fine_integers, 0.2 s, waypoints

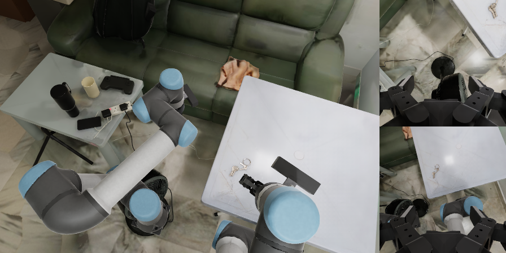R 43 -117 945, 37 0 -93, -27 -96 -11, 85. L 338 247 597, 1 -1 -100, -67 -74 0, 85. Camera -197 -6 1645, 45 16 -88, 34 -94 0
4319,-11653,94499,-29959,4510,-5795,8489,33753,24682,59747,29269,-11262,153,8493

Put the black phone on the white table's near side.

4320,-11650,94500,-29987,4527,-5729,8489,37837,27973,58128,30147,-8786,1125,8493
